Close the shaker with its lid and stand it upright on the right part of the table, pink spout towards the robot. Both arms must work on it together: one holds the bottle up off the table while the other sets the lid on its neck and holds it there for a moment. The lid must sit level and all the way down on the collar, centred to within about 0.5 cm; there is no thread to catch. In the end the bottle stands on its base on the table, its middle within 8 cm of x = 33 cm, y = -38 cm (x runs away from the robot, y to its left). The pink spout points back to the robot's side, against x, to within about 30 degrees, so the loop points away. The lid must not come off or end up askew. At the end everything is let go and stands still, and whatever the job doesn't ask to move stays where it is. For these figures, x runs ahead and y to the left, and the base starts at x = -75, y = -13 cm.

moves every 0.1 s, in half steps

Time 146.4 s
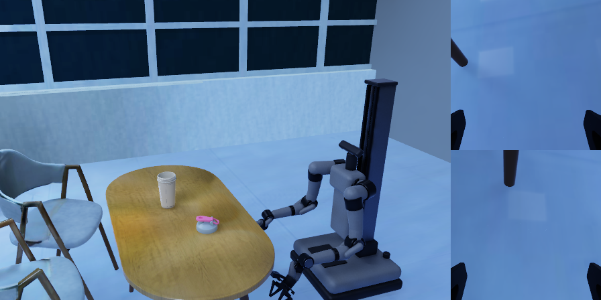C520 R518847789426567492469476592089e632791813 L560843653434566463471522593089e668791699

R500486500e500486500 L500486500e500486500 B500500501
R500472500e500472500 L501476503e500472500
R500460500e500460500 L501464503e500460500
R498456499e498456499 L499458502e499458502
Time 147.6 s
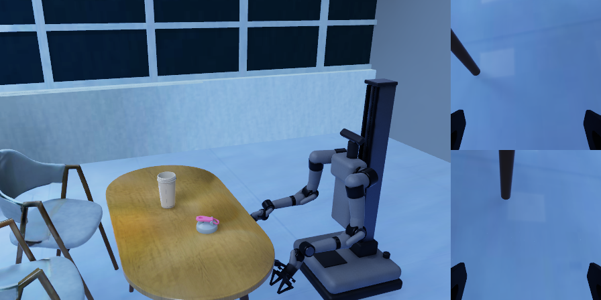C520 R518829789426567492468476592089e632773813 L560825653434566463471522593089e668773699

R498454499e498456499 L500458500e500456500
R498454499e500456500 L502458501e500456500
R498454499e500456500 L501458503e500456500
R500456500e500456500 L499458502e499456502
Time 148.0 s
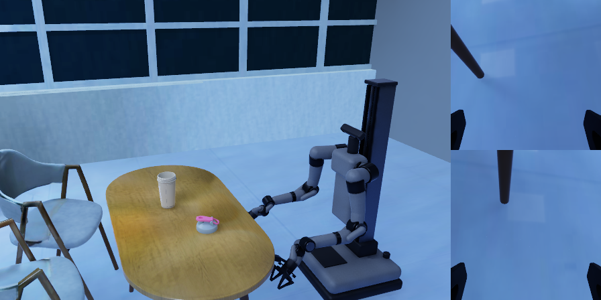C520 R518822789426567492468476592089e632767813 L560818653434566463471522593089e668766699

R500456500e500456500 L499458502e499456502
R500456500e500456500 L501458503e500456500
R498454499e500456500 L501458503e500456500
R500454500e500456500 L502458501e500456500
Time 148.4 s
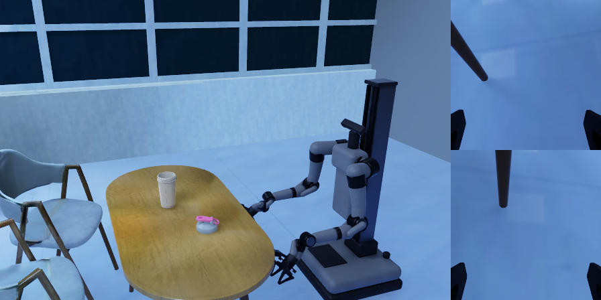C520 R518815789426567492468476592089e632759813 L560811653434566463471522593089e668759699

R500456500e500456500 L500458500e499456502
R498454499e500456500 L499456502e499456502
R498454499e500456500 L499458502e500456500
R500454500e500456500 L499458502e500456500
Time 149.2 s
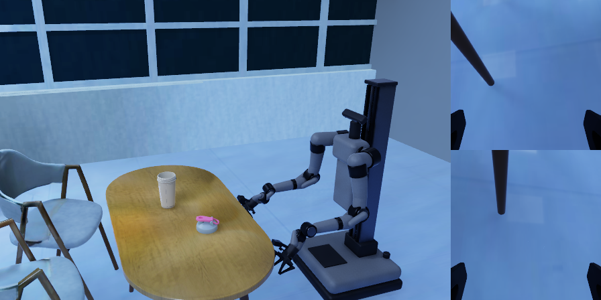C520 R518801789426567492468476592089e632746813 L560797653434566463471522593089e668745699

R500454500e500456500 L499456502e499456502
R500456500e500456500 L499458502e500456500
R498454499e500456500 L499458502e500456500
R498454499e500456500 L501458503e500456500
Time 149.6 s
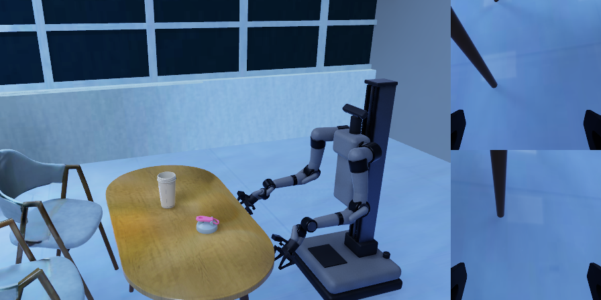C520 R518794789426567492468476592089e632739813 L560791653434566463471522593089e668738699

R500456500e500456500 L502458501e500456500
R500456500e500454500 L499458502e500456500
R500454500e500456500 L499456502e499456502
R500454500e500456500 L501458503e500456500
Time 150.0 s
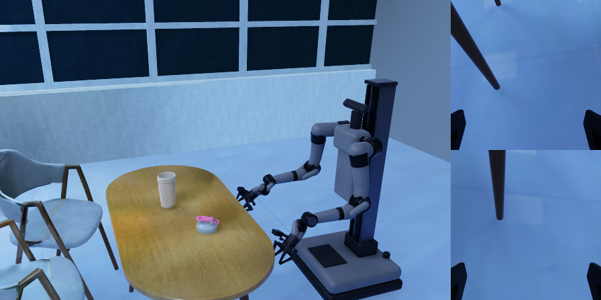C520 R518787789426567492468476592089e632731813 L560783653434566463471522593089e668731699

R498454499e500456500 L501458503e500456500
R498454499e500456500 L500458500e500456500
R500456500e500456500 L499458502e499456502
R500456500e500456500 L499458502e499456502
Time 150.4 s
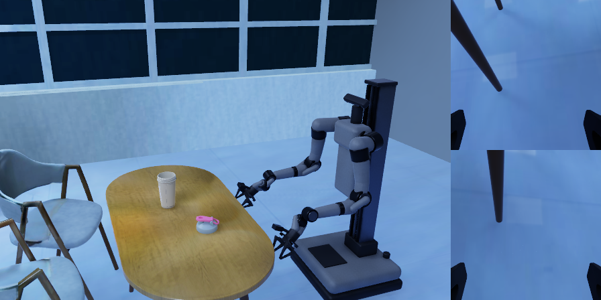C520 R518780789426567492468476592089e632725813 L560776653434566463471522593089e668724699

R500456500e500456500 L501458503e500456500
R500454500e500456500 L501458503e500456500
R500456500e500456500 L500458500e500456500
R498454499e500456500 L500458500e500456500
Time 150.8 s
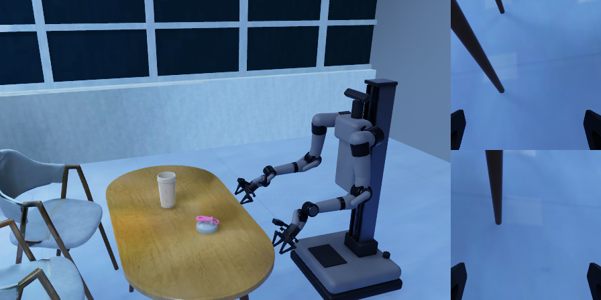C520 R518773789426567492468476592089e632717813 L560769653434566463471522593089e668717699

R498454499e500456500 L501458503e500456500
R500454500e500456500 L501458503e499456502
R500454500e500456500 L499458502e499456502
R500456500e500456500 L499458502e499456502
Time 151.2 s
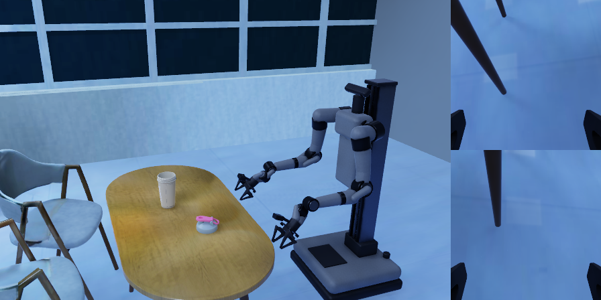C520 R518766789426567492468476592089e632710813 L560762653434566463471522593089e668710699

R498454499e500456500 L501458503e500456500
R498454499e500456500 L501458503e500456500
R500456500e500456500 L500458500e500456500
R500454500e500456500 L500456500e500456500
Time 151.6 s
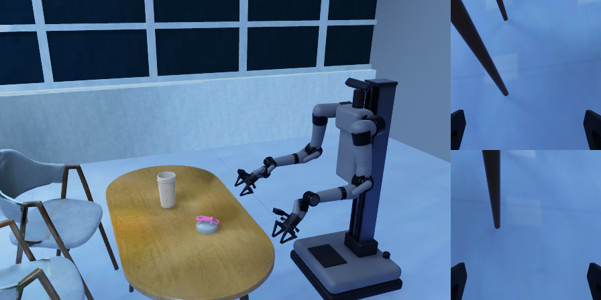C520 R518759789426567492468476592089e632704813 L560755653434566463471522593089e668703699

R500456500e500456500 L499458502e500456500
R498454499e500456500 L501458503e499456502
R498454499e500454500 L501458503e499456502
R500454500e500456500 L501458503e500456500
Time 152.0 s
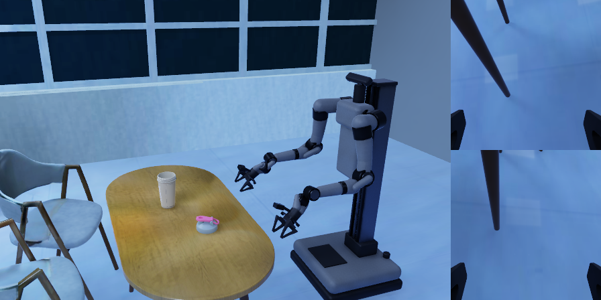C520 R518752789426567492468476592089e632697813 L560748653434566463471522593089e668696699

R500454500e500456500 L499456502e500456500
R500468500e500468500 L499470502e500468500
R498480499e500482500 L499484502e499482502
R498490499e498492499 L500494500e499492502
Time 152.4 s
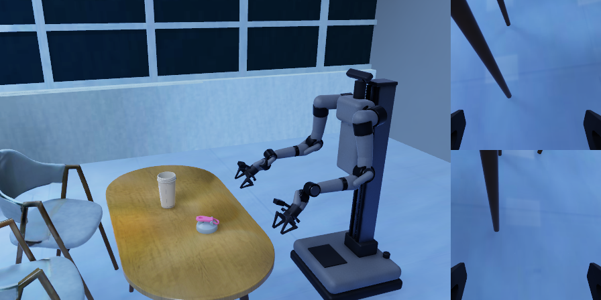C520 R518748789426567492468476592089e632692813 L560744653434566463471522593089e668692699

R500496500e500496500 Le499496502
Re501496498 Le499496502
R500496500e500496500 L499498504e500496500
R498496499
R498496499
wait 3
R501492496497498501500 L502494501
R503488490495494503500 L504488501502502501500
R507474479490486505500 L507478504504504499500
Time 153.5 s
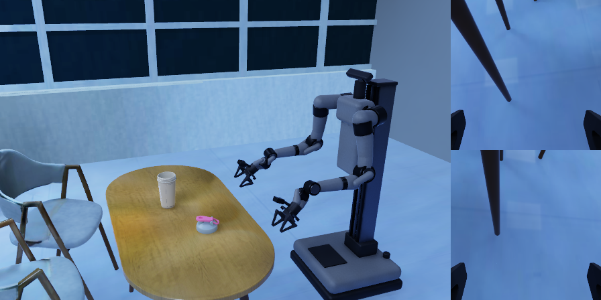C520 R518745788426566489466477591089e632692815 L559741653433565464471522593089e669692698

R513470473485482508500 L516476508505506497500
R516458463480476510500 L520468511507508498500
R518452459477472511500 L522462509507508498500
R517448461479472512500 L523460506507508498500
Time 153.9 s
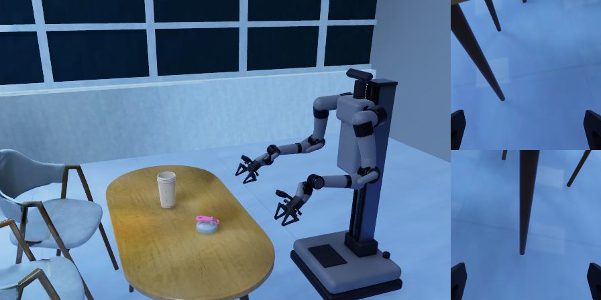C520 R520736779425558467452487587089e637692821 L562733655431566471476518596089e674692695

R516448465479474512500 L524460510508510496500
R517448461477472513500 L524460510508510496500
R517446461477472513500 L522458509507510498500
R516448463477472511500 L522458509507510498500
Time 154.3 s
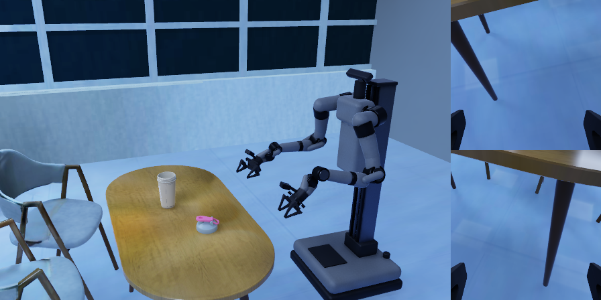C520 R523725771430544444436495577089e640692826 L565724657429568479483513598089e678690692

R515444461477472513500 L522460509507510498500
R515442461479472514500 L522460509507508498500e516494490
R517444461477472513500 L522460509508508496500e514494490
R517442461477472513500 L521458513508510496500
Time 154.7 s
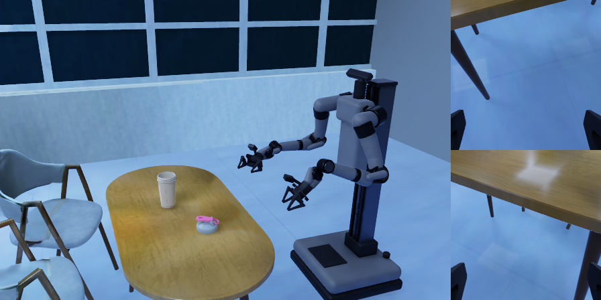C520 R527713761440527425422500562089e640691827 L569715660429569487490508599089e681689689

R514442465477474513500 L520458511507510498500
R514446465477472511500 L520456511506510500500
R512446464479472512500 L522458511507508498500
R509448467481476513500 L520464511508508496500
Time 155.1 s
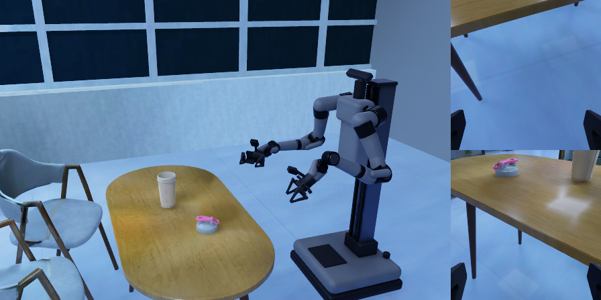C520 R530703754455510411411501546089e637690827 L573706662428570495496503600089e683687686

R507452471482480511500 L516468509507508498500
R507470477485486506500 L511476506504506499500
R505484485491492503500 L507484504e508484482
R502494492496496501500 L505496504e505486485
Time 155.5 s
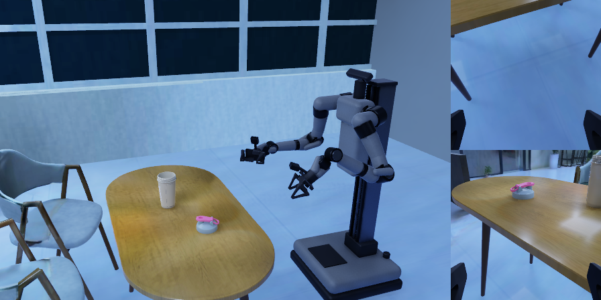C520 R531697751462502408408500538089e635690825 L575702665429570502501499600089e685685683

R503496497 L504498493
L501496492
L500498494
L500498494
L500496494
L501496496
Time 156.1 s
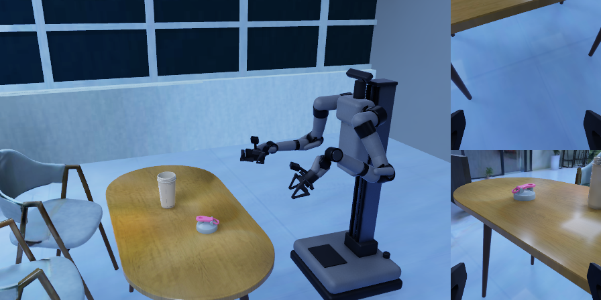C520 R531697750462501407407501538089e635690825 L575702664429570501501499600089e685685682

L501498496
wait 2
B505501500
B510501500
B515501500
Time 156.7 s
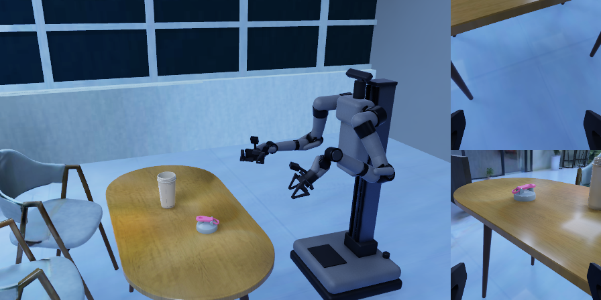C520 R530697750463501407407500537089e634690825 L574702664429570501500499600089e684685682

B518502500
B519502500
B519502500
B519502500
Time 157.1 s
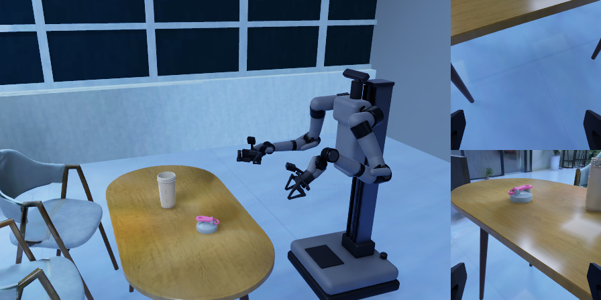C520 R526697748463501407407500537089e630690823 L570702662429570501500499600089e680685680

B518502500
B518502500
B518502500
B518502500
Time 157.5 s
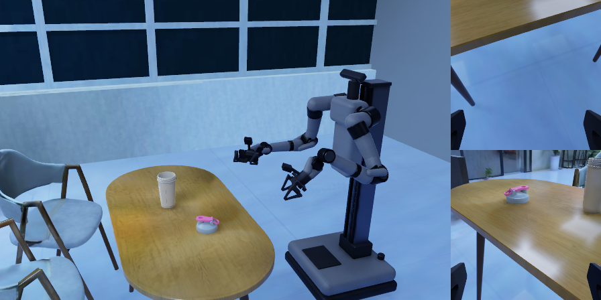C520 R521697746463501407407500537089e625690821 L565702660429570501500499600089e675685678

B519502500
B519502500
B519503500
B519503500
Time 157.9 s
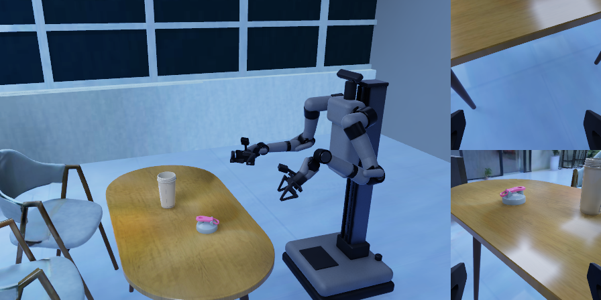C520 R517697744463501407407500537089e621690819 L561702658429570501500499600089e671685677

B518503500
B518502500
B518502500
B518502500
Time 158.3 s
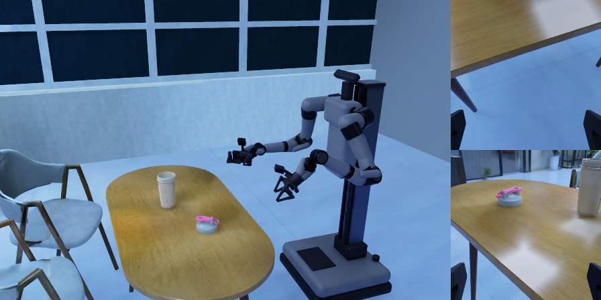C520 R513697743463501407407500537089e616690817 L556702656429570501500499600089e666685675

B519502500
B519502500
B519502500
B519502500
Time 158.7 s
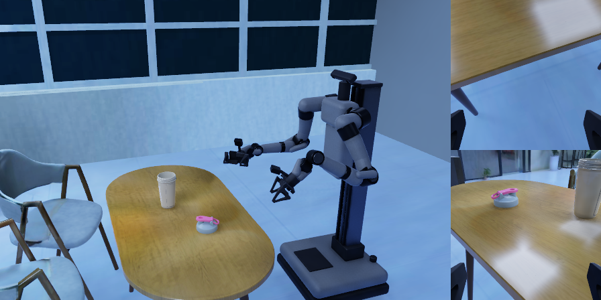C520 R508697741463501407407500537089e612690815 L552702654429570501500499600089e662685673

B519502500
B519502500
B518503500
B518503500
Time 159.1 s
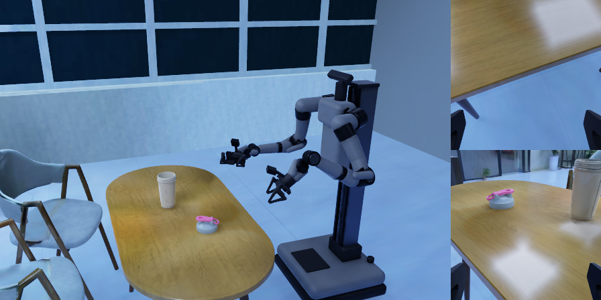C520 R504697739463501407407500537089e607690814 L547702652429570501500499600089e657685671

B518503500
B518502500
B519502500
B519502500
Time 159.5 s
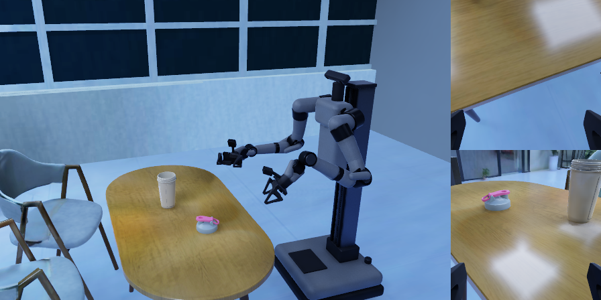C520 R499697737463501407407500537089e603690812 L543702650429570501500499600089e653685669

B519502500
B519502500
B519502500
B519502500
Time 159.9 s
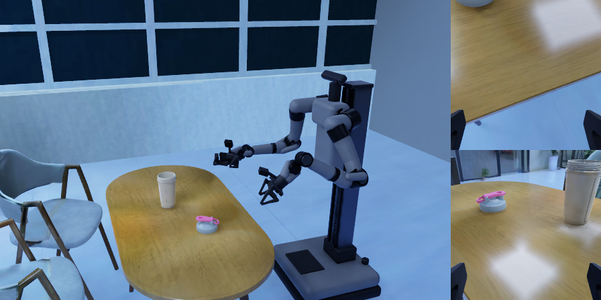C520 R495697735463501407407500537089e598690810 L539702649429570501500499600089e648685667

B518502500
B518502500
B518503500
B519503500
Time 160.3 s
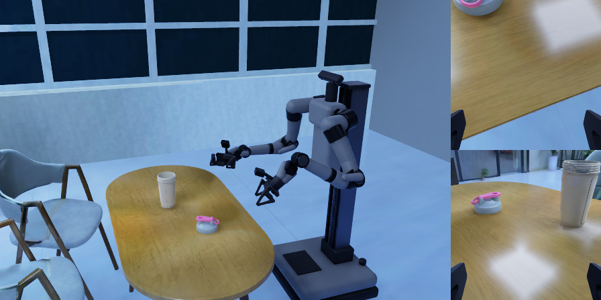C520 R490697733463501407407500537089e594690808 L534702647429570501500499600089e644685665

B519503500
B519502500
B519502500
B518502500
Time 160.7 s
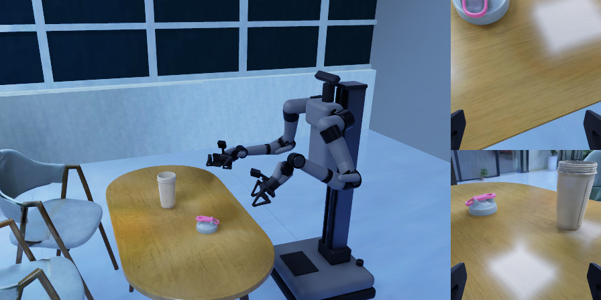C520 R486697731463501407407500537089e589690806 L530702645429570501500499600089e640685663

B518502500
B518502500
B518502500
B519502500
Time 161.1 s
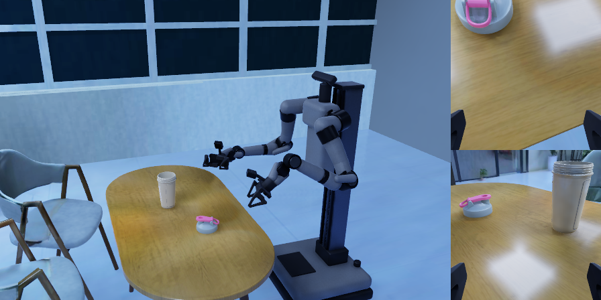C520 R481697729463501407407500537089e585690804 L525702643429570501500499600089e635685662

B519502500
B519502500
B519503500
B518503500
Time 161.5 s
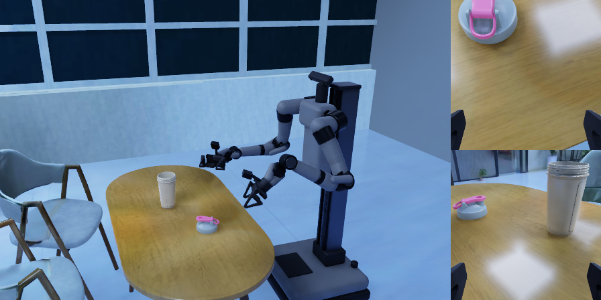C520 R477697728463501407407500537089e581690802 L521702641429570501500499600089e631685660

B518503500
B518502500
B519502500
B519502500
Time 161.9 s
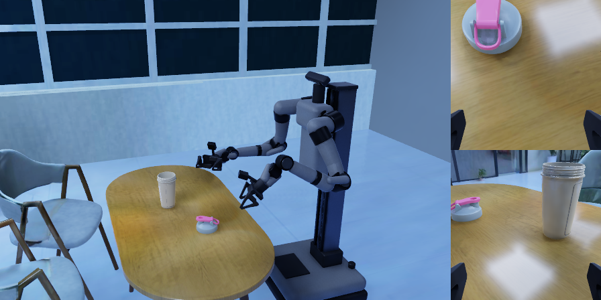C520 R472697726463501407407500537089e576690800 L516702639429570501500499600089e626685658

B519502500
B519502500
B519502500
B518502500
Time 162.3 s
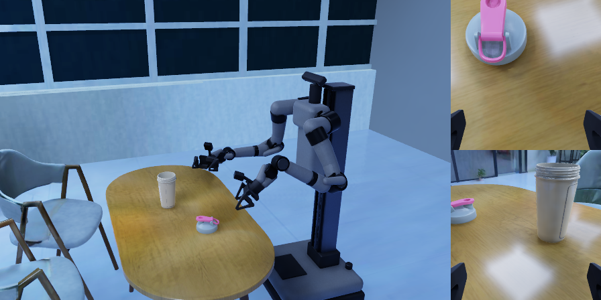C520 R468697724463501407407500537089e572690799 L512702637429570501500499600089e622685656

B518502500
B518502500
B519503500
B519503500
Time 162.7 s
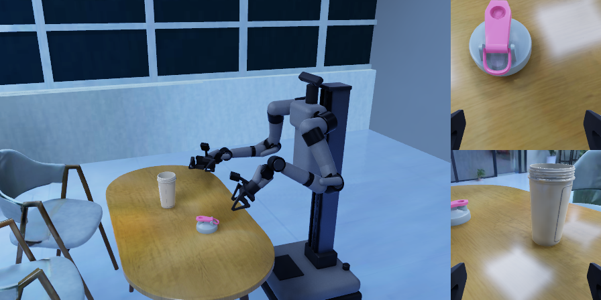C520 R464697722463501407407500537089e567690797 L507702635429570501500499600089e617685654

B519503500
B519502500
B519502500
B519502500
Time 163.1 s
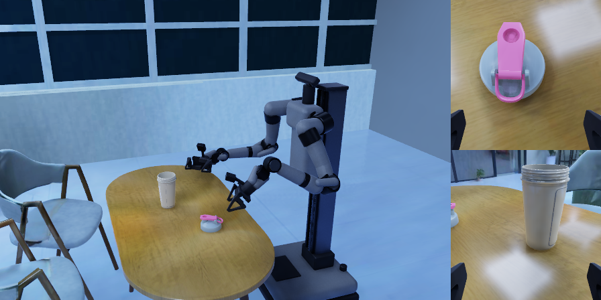C520 R459697720463501407407500537089e563690795 L503702633429570501500499600089e613685652

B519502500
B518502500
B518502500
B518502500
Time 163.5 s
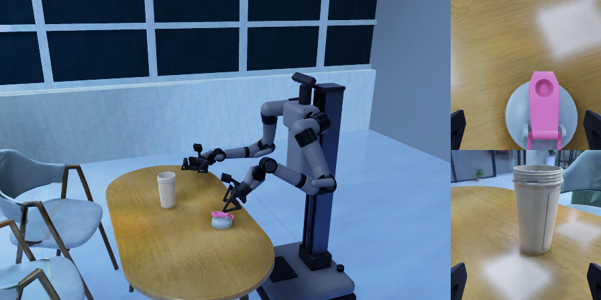C520 R455697718463501407407500537089e558690793 L498702632429570501500499600089e608685650

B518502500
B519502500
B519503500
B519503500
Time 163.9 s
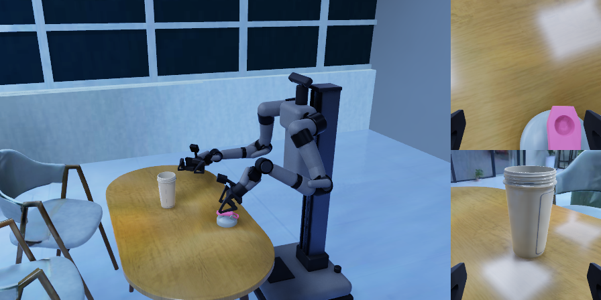C520 R450697716463501407407500537089e554690791 L494702630429570501500499600089e604685648

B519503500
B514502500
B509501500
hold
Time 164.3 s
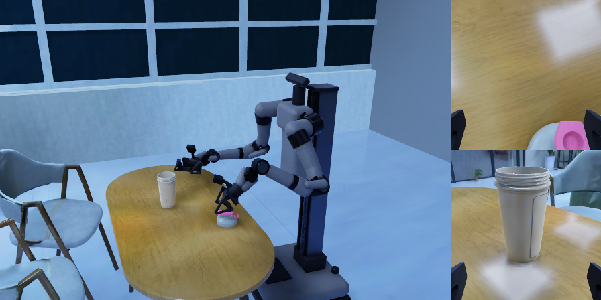C520 R447697715463501407407500537089e550690789 L491702628429570501500499600089e601685647

hold
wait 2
R495500490 L508498507501500498491
R492502480 L517498512500502494491
R485502455 L536496524499504489487
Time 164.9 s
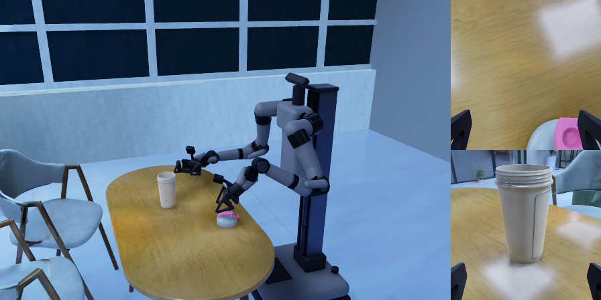C520 R446698712463501407407502537089e549690788 L492701629431572500501500600078e601684647

R481498443 L550498535501506485492
R482496452 L541502530500504487500
R482494465 L534502524499502489491
R483498469 L532500523501502492491e519486487
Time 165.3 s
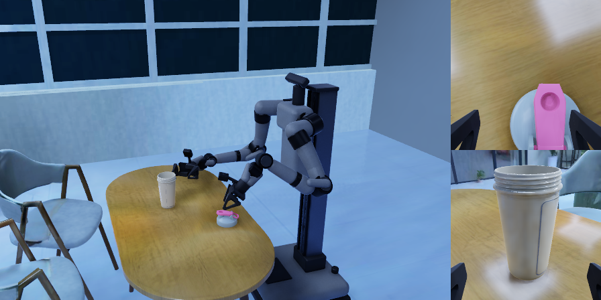C520 R444699703464501407407502536089e545690782 L500701634437577502503500600065e604684646

R487498470 L529500522501504492500e520484483
R489496475 L523502512498502493500
R487496481 L518500514499502496500
R491498482 L517500514499502496500
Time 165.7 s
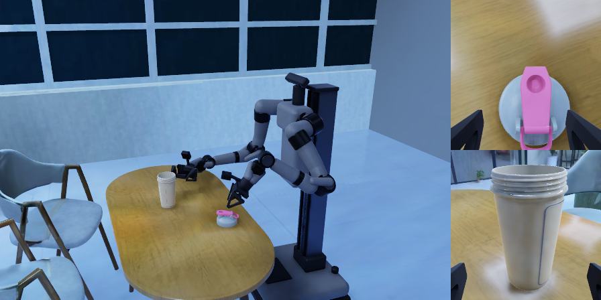C520 R442700698464500407407502536089e543689779 L504702637439579503504500600062e606682644

R493496489 L512500508
R492496491 L511498506
R490498491 L514498509501502496500
R492498487 L516500509
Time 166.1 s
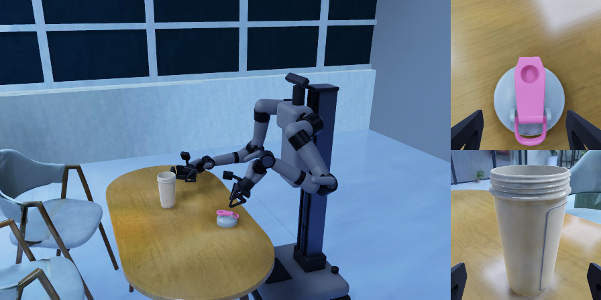C520 R441700696464500407407502536089e542689777 L506702638441581504505499600062e608681643

R494496487 L510498508499502497500
R494496494 L507500504
R494496498 L503498505
R496498501 L501498504
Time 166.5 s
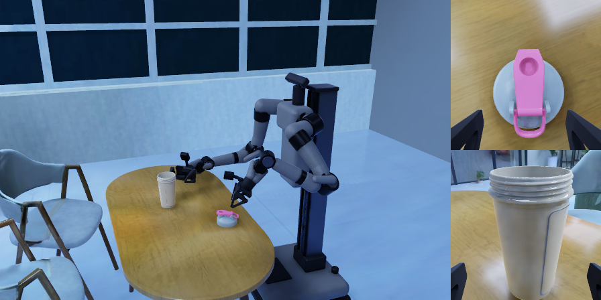C520 R441700694464500407407502536089e541689776 L508702638443582503505500600062e609680642

R496498501 L501498504
R496496501 L501498504
R497496501 L501498504
hold
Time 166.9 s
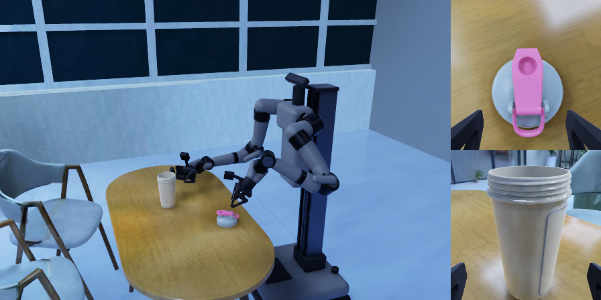C520 R441700694463500407407501537089e541689776 L508702639443582503505500600062e609680642

hold
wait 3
R496502492 L496502501
R494508487 L491506501500498500500
R485512468499500502500 L485518501
